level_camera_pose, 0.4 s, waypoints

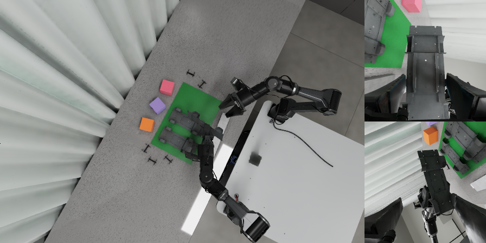R 193 1091 209, -83 31 -47, 45 86 -23, 88. L 119 1142 130, 4 34 94, -6 -94 35, 67. Camera 1327, 1 99 15, 100 -1 0
R548773302417531453545586477088 L530785282504534594494406535067

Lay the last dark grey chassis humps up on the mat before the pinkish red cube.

R536778298417530453545587478088 L527779285488530595454414522056
